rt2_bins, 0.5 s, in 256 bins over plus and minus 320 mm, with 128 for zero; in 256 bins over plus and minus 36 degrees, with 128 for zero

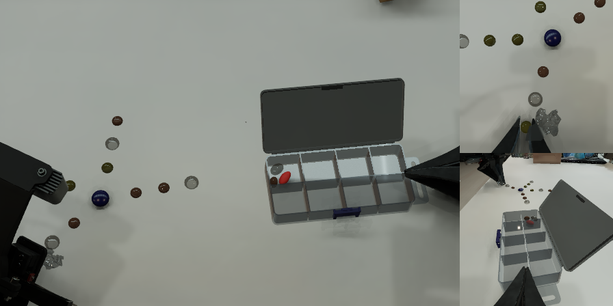R 354 -184 29, 9 97 -23, 100 -9 0, 0. L 278 178 13, 42 -22 -88, -47 -88 0, 10. Camera 5 0 695, 49 -1 -87, -1 -100 0

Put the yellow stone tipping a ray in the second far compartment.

0 128 128 128 128 128 128 255 129 124 140 129 129 128 240
